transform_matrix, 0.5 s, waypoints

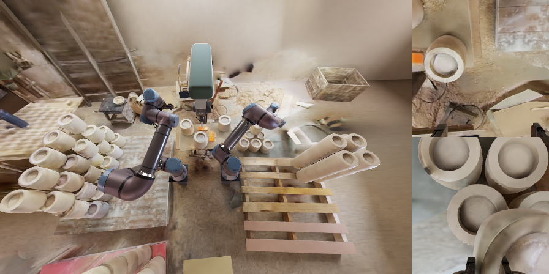R 569 -686 274, 0 0 -100, 0 100 0, 29. L 382 298 750, 48 2 -88, -1 100 2, 88. Camera -340 -8 1534, 51 -1 -86, -1 -100 0
right matrix: -1.000 -0.001 0.000 0.569 -0.001 1.000 -0.003 -0.686 0.000 -0.003 -1.000 0.274; gripper: 0.029
left matrix: -0.876 -0.008 0.483 0.382 0.003 1.000 0.022 0.298 -0.483 0.021 -0.875 0.750; gripper: 0.088

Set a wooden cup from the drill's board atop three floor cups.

right matrix: -1.000 0.003 -0.001 0.568 0.003 1.000 -0.002 -0.687 0.001 -0.002 -1.000 0.273; gripper: 0.000
